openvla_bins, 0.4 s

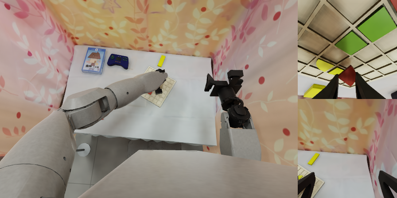R 308 -100 647, 2 -78 63, 100 2 0, 89. L 35 -140 990, -11 -9 99, -98 20 -9, 23. Base. Head 0 74. Camera 942, 0 -28 -96

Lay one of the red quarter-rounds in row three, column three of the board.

128 128 128 128 128 128 252 127 128 131 128 126 128 58 128 128 128 128 128
